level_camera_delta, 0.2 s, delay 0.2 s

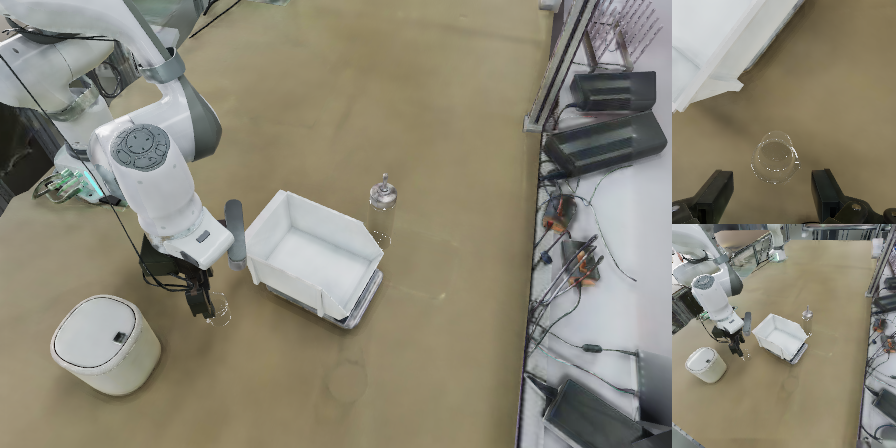R -237 739 414, 0 100 0, 21 0 -98, 64. Camera 836, -1 79 61, 100 1 0

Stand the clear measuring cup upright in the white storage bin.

R501518500500501500499
